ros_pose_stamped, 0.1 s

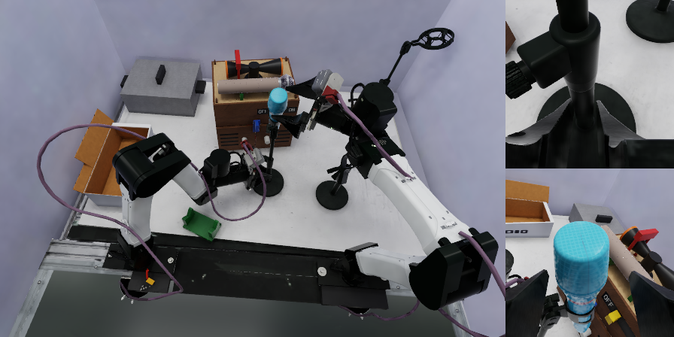R 297 -65 380, 35 93 8, 86 -36 35, 73. L 290 -48 69, 40 -90 -15, -91 -41 0, 17. Camera -188 -13 849, 53 2 -85, 7 -100 2
right_pose: {position: {x: 0.2972, y: -0.0645, z: 0.3805}, orientation: {x: -0.480, y: -0.480, z: -0.670, w: 0.301}}
right_gripper: {position: 0.0732}
left_pose: {position: {x: 0.2902, y: -0.0476, z: 0.0695}, orientation: {x: 0.637, y: -0.414, z: 0.546, w: 0.354}}
left_gripper: {position: 0.0170}

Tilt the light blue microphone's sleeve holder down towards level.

right_pose: {position: {x: 0.2977, y: -0.0536, z: 0.3775}, orientation: {x: -0.483, y: -0.483, z: -0.657, w: 0.320}}
right_gripper: {position: 0.0738}
left_pose: {position: {x: 0.2908, y: -0.0473, z: 0.0725}, orientation: {x: 0.633, y: -0.411, z: 0.551, w: 0.355}}
left_gripper: {position: 0.0000}
